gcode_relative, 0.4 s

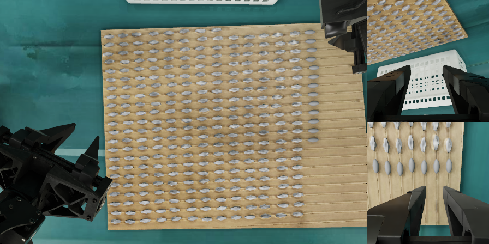R 169 -210 70, -1 30 -95, 100 6 1, 12. L -5 170 160, 49 -22 -84, 43 90 1, 29. Camera -5 10 686, 5 3 -100, 1 -100 -3

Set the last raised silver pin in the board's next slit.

T1 G91 G1 X-9.1 Y-56.6 Z35.8 A-0.7 B0.4 C0.2 S28.3
T2 G91 G1 X0.0 Y0.0 Z0.0 A0.0 B0.0 C0.0 S27.8
